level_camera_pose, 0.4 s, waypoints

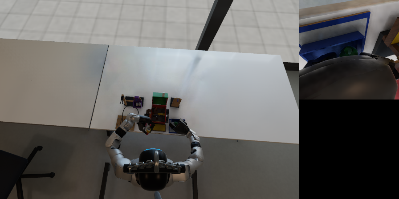R 198 1105 287, -21 83 52, -95 -30 10, 44, tips -30 53 136, -31 102 127, -56 38 53. L -11 992 198, 26 41 -87, 89 25 39, 16, tips 28 71 127, 28 93 123, 58 42 50. Camera 1137, 0 92 40, 100 0 0
R550776322479583552405470510044t500500500i500500500m500500500 L497748300526541413589525539016t500500500i500500500m500500500

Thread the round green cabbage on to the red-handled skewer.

R549777322479583551405470510000t500506499i501497500 L497748300526541413589525539000
